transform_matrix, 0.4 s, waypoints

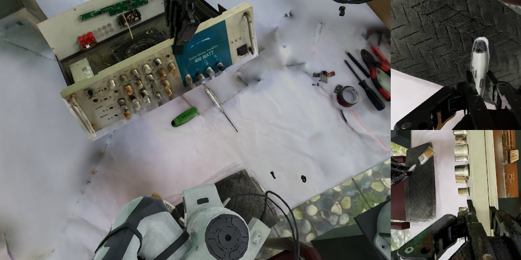R 566 -38 260, -45 38 -81, 88 2 -48, 19. L 220 86 71, 15 9 -99, -53 85 0, 20. Camera 168 108 974, 28 -14 -95, -43 -90 0
right matrix: 0.169 0.877 -0.451 0.566 0.926 0.016 0.378 -0.038 0.339 -0.481 -0.809 0.260; gripper: 0.019
left matrix: -0.837 -0.527 0.147 0.220 -0.519 0.850 0.089 0.086 -0.172 -0.002 -0.985 0.071; gripper: 0.020

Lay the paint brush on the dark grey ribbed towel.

right matrix: 0.173 0.873 -0.456 0.564 0.921 0.021 0.389 -0.034 0.349 -0.487 -0.801 0.272; gripper: 0.000
left matrix: -0.761 -0.636 0.127 0.190 -0.627 0.771 0.108 0.087 -0.167 0.003 -0.986 0.058; gripper: 0.000
